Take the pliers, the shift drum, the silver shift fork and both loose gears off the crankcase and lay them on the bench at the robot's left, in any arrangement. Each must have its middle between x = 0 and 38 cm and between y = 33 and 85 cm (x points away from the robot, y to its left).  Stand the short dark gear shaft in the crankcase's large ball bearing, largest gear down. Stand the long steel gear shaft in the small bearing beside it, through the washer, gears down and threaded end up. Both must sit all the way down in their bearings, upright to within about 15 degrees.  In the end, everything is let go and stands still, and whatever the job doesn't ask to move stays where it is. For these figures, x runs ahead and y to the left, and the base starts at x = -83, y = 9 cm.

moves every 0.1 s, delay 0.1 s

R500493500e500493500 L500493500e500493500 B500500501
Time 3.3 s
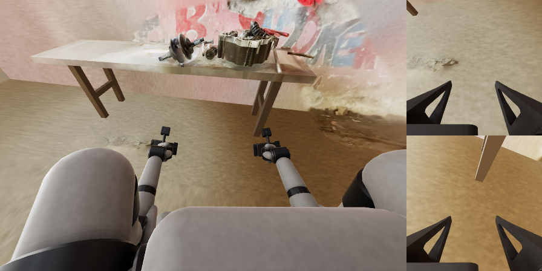C546 R585658383512568572598480502089e574602267 L446658383490568573598517498089e456602266

R503487499e501486499 L500486500e500486500
R503481498e501480499 L500480500e500480500
R502479499e501478499 L500478500e500478500
R502478499e501477500 L500478500e500478500
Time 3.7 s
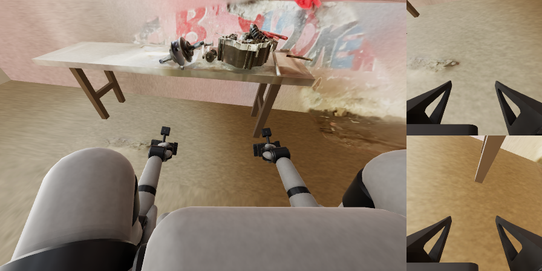C546 R585658379513568572598480500089e572602264 L446658382491568573598517496089e454602265

R502478499e501478500 L500478500e500478500
R502478499e500478499 L500478500e500478500
R501477500e500478500 L500478500e500478500
R502477499e501477500 L500478500e500477500
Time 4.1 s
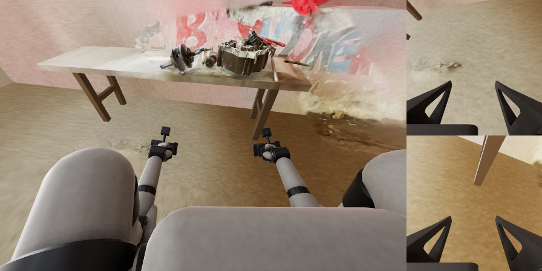C545 R587655382513568572598480501089e575599267 L447655383490568573598517497089e456599267

R502478499e501477499 L500478500e500477500
R502477499e501477500 L500478499e500477500
R502477500e500478500 L500478499e500478500
R502478500e500478500 L500478500e500478500
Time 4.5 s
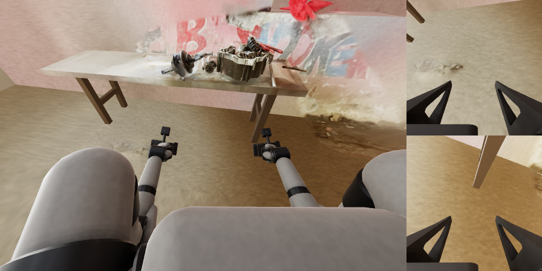C546 R587659381513568572598480501089e575603266 L448658382490568573598517497089e457603266

R501478500e501478500 L500478500e500478500
R502478499e501477499 L500478500e500478500
R502478499e501477499 L500478500e500477500
R502478499e501477499 L500478500e500477500
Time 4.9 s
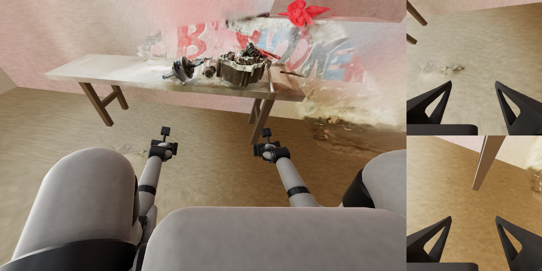C546 R590658378514568572598480500089e577602263 L451657381491568573598517496089e458602265

R502478499e501478499 L499478500e500478500
R502478499e500478499 L499478499e500478500
R501478499e500478499 L500478500e500478500
R502477499e501477500 L500478500e500477500
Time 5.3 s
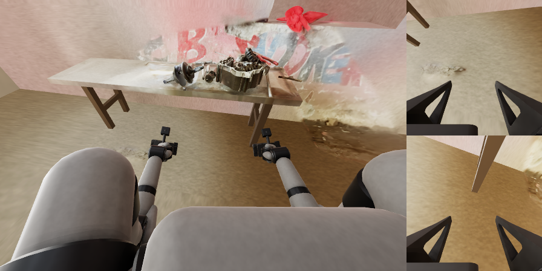C546 R586659383512568572598480502089e575603268 L447658384490568573598517497089e456603268

R502477500e501477500 L500478500e500478500
R502477500e501477500 L500478499e500478500
R502478499e501478500 L500478500e500478500
R502478499e500478499 L500478500e500478500
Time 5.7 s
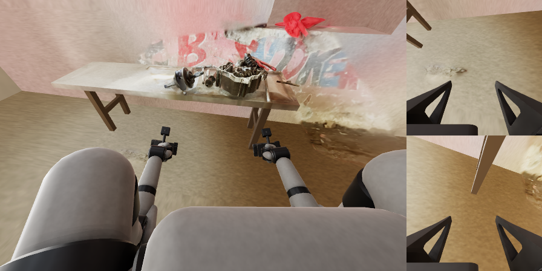C546 R590659379513568572598480501089e578603264 L451659381491568573598517497089e459603265

R501477499e500478500 L500478500e500478500
R502477500e501477500 L500478500e500477500
R502477500e501477500 L500477500e500477500
R502477500e501477500 L500478500e500478500
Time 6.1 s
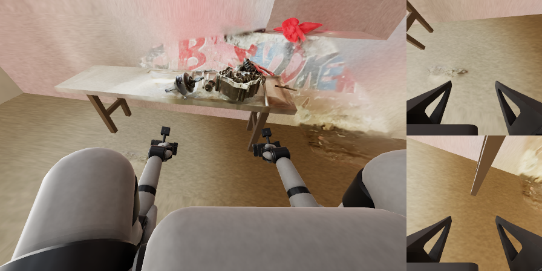C546 R585660381513568572598480501089e573604265 L446659382491568573598517497089e454604266

R502478499e500478499 L500478500e500478500
R501478499e500478499 L500478500e500478500
R501478499e501477500 L500478500e500478500
R502477499e501477500 L500478500e500478500
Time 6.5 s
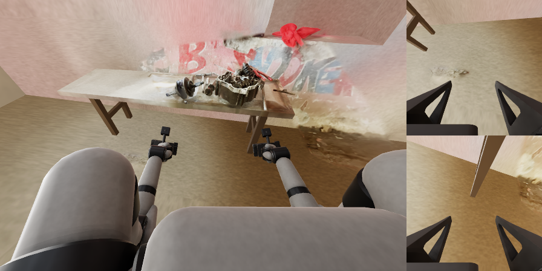C546 R589656380513568572598480501089e578600264 L450655381490568573598517497089e459600265

R502477500e500477500 L500478499e500478500
R502477500e500478500 L500478499e500478500
R502477499e501478500 L500478500e500478500
R502482499e501482499 L500482500e500482500
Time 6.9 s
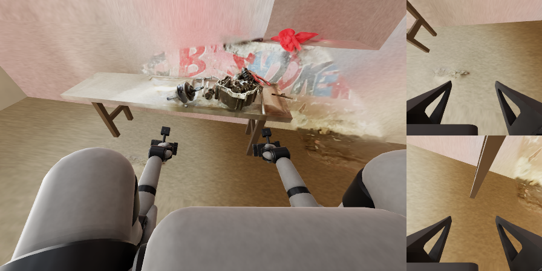C547 R586657379512568572598480502089e575601263 L447656380490568573598517497089e456601263

R502489500e501489500 L500489500e500489500
R501495500e500494500 L500495500e500494500
R502498499e500496500 Le500496500
R502499499e500496500 Le501496500
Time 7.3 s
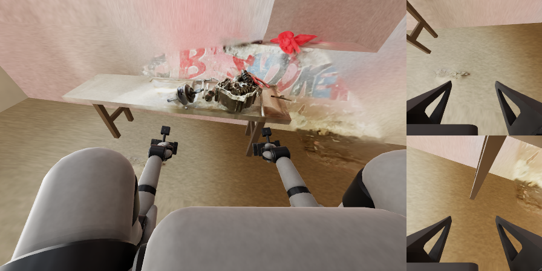C546 R585658382513568572598481500089e573603266 L447657383491567573598517496089e455603267

R502499498e500496500 Le501496500
R501499498
R502499499
R501498500
hold
hold
hold
R500498500 L500498501
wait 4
R502503492498501500500 L505493497499504502482
R504507484497501500500 L510488495497509504482
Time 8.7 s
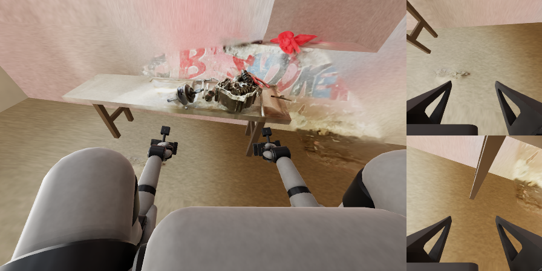C546 R586658381513568572598481500089e574603265 L446657383491568573598518496085e454603266

R508515471494502501500 L517481494496514507491
R511524459491504501500 L520480491495517509500
R515529449490505501500 L523472490495521511500
R514531444489505501500 L524467490494524512500
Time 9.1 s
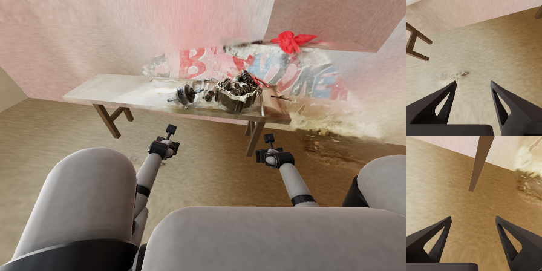C546 R588664370515574566598482498089e574605258 L454651379498572569593526476070e446600265

R516533439488505501500e495507465 L524465490493525514500
R515533439488506501500e493506466 L523465489493524514500
R513533440488505502500 L524463489494524514500
R512533440488505502500 L523463490494525514500
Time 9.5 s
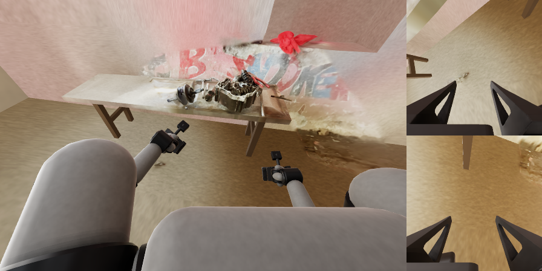C546 R595677346519584552598482493089e574608245 L466639373508579560574536443070e432588269

R515530441488505502500 L523463490494525513500
R514530442488505502500 L521461492494524514500
R510527449490504502500 L523461492494524514500
R509524454491504502500 L524460492494524513500
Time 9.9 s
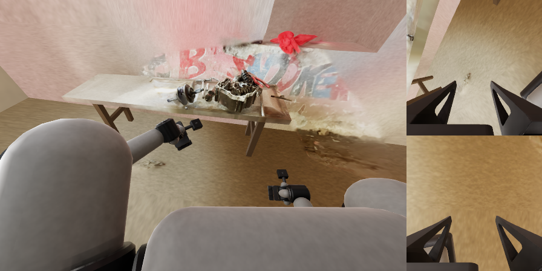C546 R601689324521591536598482489089e573608235 L477627367512587547541539418070e424569278

R507520462493503502500 L524459492495524513500
R506516470494502502500 L525459492495525513500
R503512478496502502500 L526460492495525513500
R504508483497502501500 L526461493495524513500
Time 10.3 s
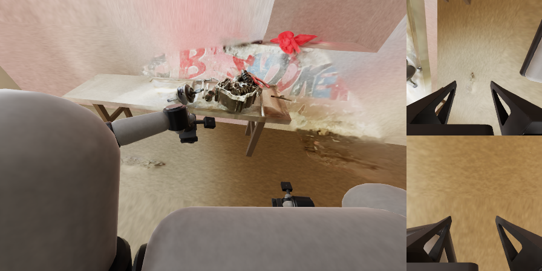C546 R604696309520594526598483486089e573608230 L489612361509594533499533406070e425547287

R502505490 L528463491494524513500
R500503495 L529463490494525513500
L528464490494525513500
L527465490494524513500
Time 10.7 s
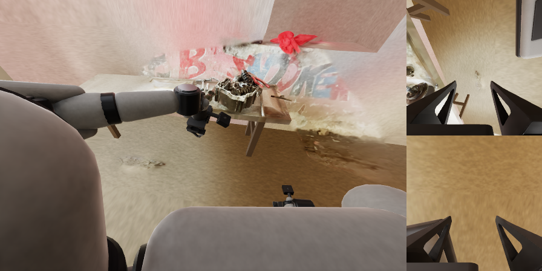C546 R604698307521595525597483486089e573608229 L500598356502598521461520410070e431532292

L525469490494522512500
L522472490495520512500
L516478493496515509500
L512483495497511507500
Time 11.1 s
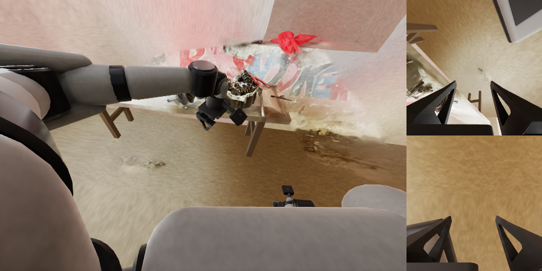C546 R604698307520595524597483486089e573608229 L508589352494599515438508422070e437524295

L509487496497509506500e514478502
L509487497498508505500e515475501
L506489499500505503500
L503495500
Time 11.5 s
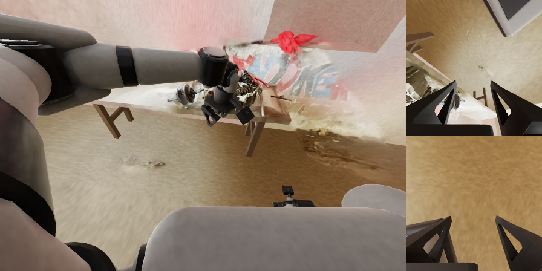C546 R604698307520595524598483486089e573608229 L512583351488598513428501430070e441518296

hold
hold
hold
hold
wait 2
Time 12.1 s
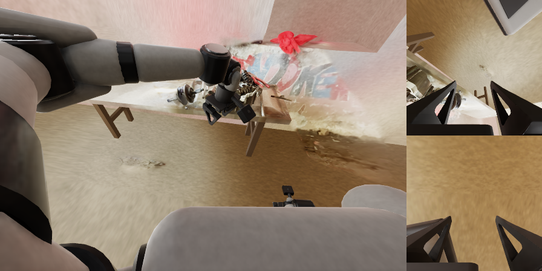C546 R604698307520595524598483486089e573608230 L512583351488598513428501430070e442517297

B505500498
B510501495
B515501493
R500498501 B518501492
R500498502 B519501492
R500498502 B519501491
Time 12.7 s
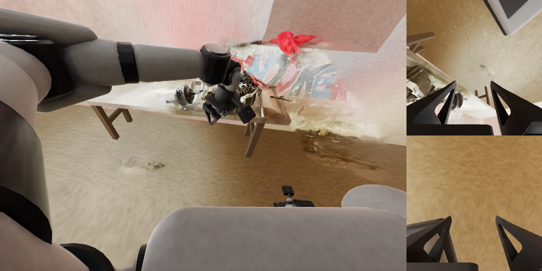C547 R607701305520595524598483486089e576611228 L515586350488598513428500431070e445520295

B519501491
B519501491
B518502491
B518502491
